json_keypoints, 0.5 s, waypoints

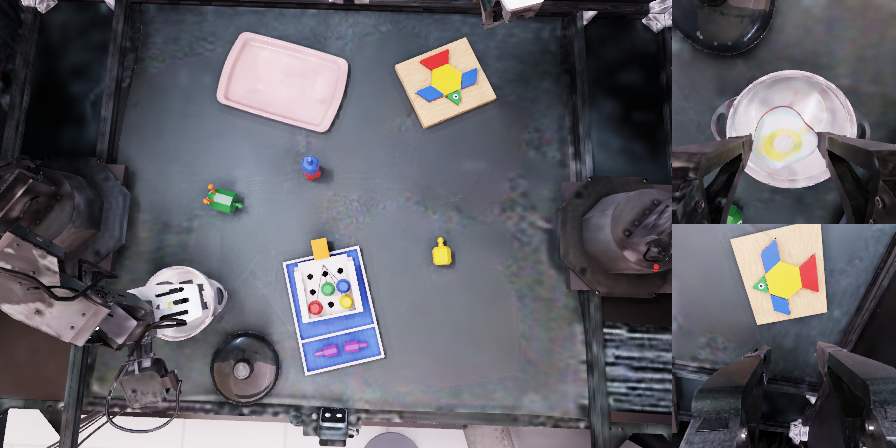R 281 -184 202, 1 0 -100, 96 27 0, 33. L -138 249 71, -1 -2 -100, -27 96 -2, 53. Camera -104 4 708, 15 1 -99, 4 -100 0
{"right": {"points": [280.6, -183.2, 322.4, 255.5, -190.7, 202.3, 306.9, -176.4, 202.5]}, "left": {"points": [-136.8, 251.3, 191.4, -148.3, 284.1, 70.8, -128.2, 213.6, 72.0]}}

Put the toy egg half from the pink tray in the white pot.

{"right": {"points": [281.5, -183.4, 323.1, 256.0, -190.5, 203.1, 307.3, -176.2, 203.2]}, "left": {"points": [-136.5, 255.0, 165.9, -144.4, 285.9, 46.0, -127.6, 225.4, 45.8]}}
